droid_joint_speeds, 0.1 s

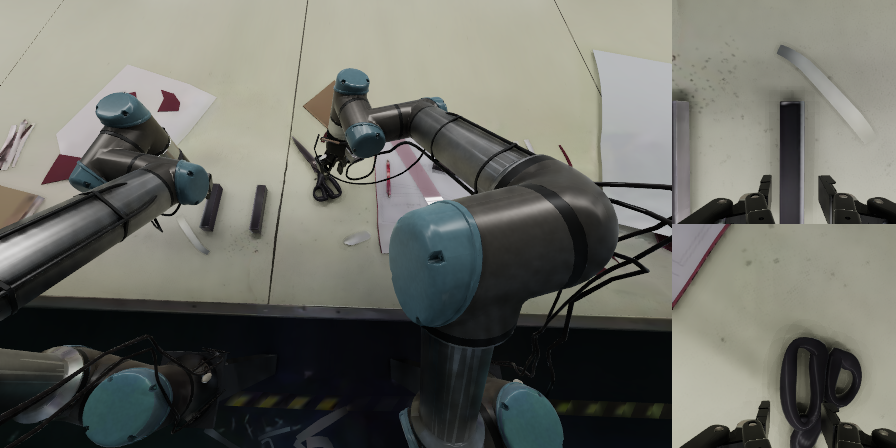R joints 106 -53 81 -115 -80 -17, 608 12 57, -10 15 -98, -54 82 18, 45. L joints 79 -83 117 -124 -90 -10, 493 391 100, 0 0 -100, 0 100 0, 42. Camera 114 -17 782, 40 2 -92, 3 -100 0

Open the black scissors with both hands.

[0.01, 0.01, 0.00, -0.02, -0.02, -0.01, 0.48, 0.00, 0.00, 0.00, 0.00, 0.00, 0.00, 0.52]
